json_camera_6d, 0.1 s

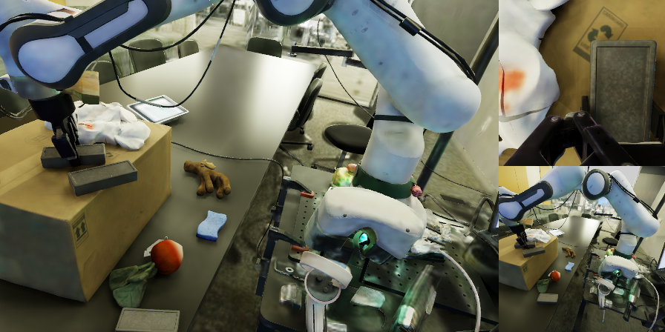R -410 -24 698, -1 77 63, 38 59 -71, 54. Camera 678, 15 -84 -52
{"arm": {"position": [-0.410, -0.024, 0.698], "rotation": [0.925, -0.230, 0.301, 0.379, 0.589, -0.714], "gripper": 0.054}}

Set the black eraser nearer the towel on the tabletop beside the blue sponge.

{"arm": {"position": [-0.408, -0.034, 0.692], "rotation": [0.921, -0.241, 0.306, 0.389, 0.586, -0.711], "gripper": 0.014}}
